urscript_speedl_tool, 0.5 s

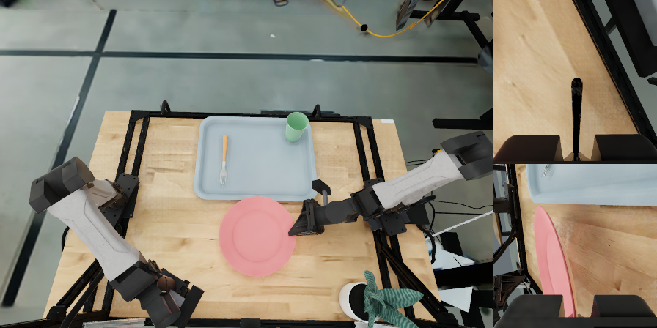R 163 830 152, -80 60 2, 60 80 1, 3. L -207 851 8, 21 97 -10, -47 1 -88, 4. Camera 927, 2 90 43, 100 -2 0

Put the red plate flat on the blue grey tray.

speedl(in_tool([-0.001, 0.001, 0.000, 0.00, 0.00, -0.01]), a=5) # right
rq_move(255) # right
speedl(in_tool([-0.001, 0.001, -0.002, -0.01, 0.00, 0.01]), a=5) # left
rq_move(255) # left
